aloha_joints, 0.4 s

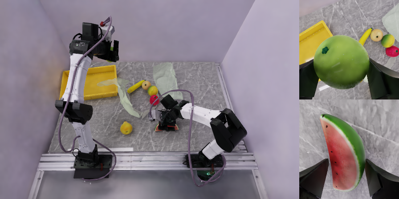R joints 39 89 49 -35 -17 -52, 206 -105 35, 1 39 -92, 100 6 4, 65. L joints -9 114 139 -65 12 7, 476 204 337, 71 -31 -64, -38 -93 4, 76. Camera -177 8 952, 52 -1 -85, -1 -100 1
[-0.155, 1.992, 2.426, -1.141, 0.203, 0.127, 0.89, 0.679, 1.550, 0.859, -0.605, -0.301, -0.905, 0.75]

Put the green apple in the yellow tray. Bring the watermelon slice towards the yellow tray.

[-0.079, 2.085, 2.426, -1.175, 0.224, 0.077, 0.80, 0.677, 1.559, 0.827, -0.590, -0.302, -0.897, 0.98]
